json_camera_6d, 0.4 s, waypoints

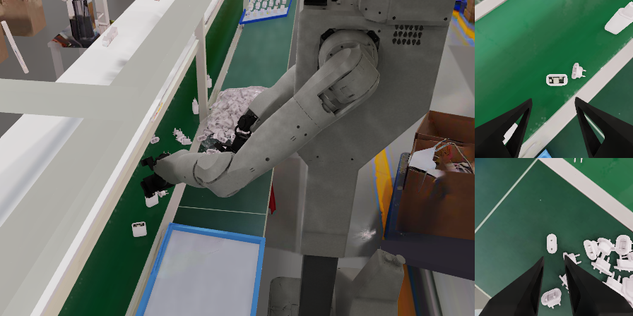R -37 44 2177, -40 87 30, -51 -49 71, 34. L -314 126 2009, -32 48 81, 77 -36 52, 71. Base. Head 0 60. Camera 1328, 0 -83 -56
{"right": {"position": [-0.037, 0.044, 2.177], "rotation": [-0.759, -0.125, -0.639, -0.515, -0.486, 0.707], "gripper": 0.034}, "left": {"position": [-0.314, 0.126, 2.009], "rotation": [-0.547, -0.796, 0.258, 0.773, -0.362, 0.522], "gripper": 0.071}, "base": [0.000, 0.000, 0.000], "head": [0.000, 1.048]}

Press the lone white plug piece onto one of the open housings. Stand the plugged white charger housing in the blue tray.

{"right": {"position": [-0.036, 0.043, 2.178], "rotation": [-0.759, -0.123, -0.639, -0.514, -0.488, 0.705], "gripper": 0.034}, "left": {"position": [-0.319, 0.135, 2.016], "rotation": [-0.547, -0.796, 0.258, 0.773, -0.362, 0.522], "gripper": 0.071}, "base": [0.000, 0.000, 0.000], "head": [0.000, 1.048]}
